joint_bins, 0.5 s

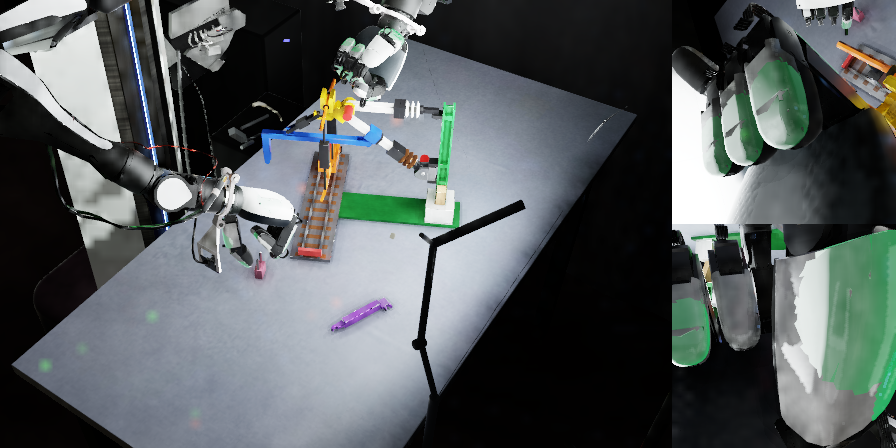R joints -42 -50 52 -35 21 -54, 368 -164 52, -21 18 -96, -62 -79 -1, 29, tips 33 99 73, 35 46 78, 22 75 8, 38 73 -4, 53 71 -16. L joints -15 -67 80 146 -76 115, 467 -2 369, 56 -81 17, -20 -33 -92, 28, tips 27 -100 79, 26 -46 81, 19 -74 16, 36 -73 4, 52 -73 -7. Camera 999 -866 1044, -40 59 -70, 83 56 0

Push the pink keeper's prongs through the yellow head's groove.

122 123 132 129 135 123 93 128 128 128 128 128 128 128 128 128 128 128 128 128 128 128 128 128 128 128 128 128 92 128 128 128 128 128 128 128 128 128 128 128 128 128 128 128
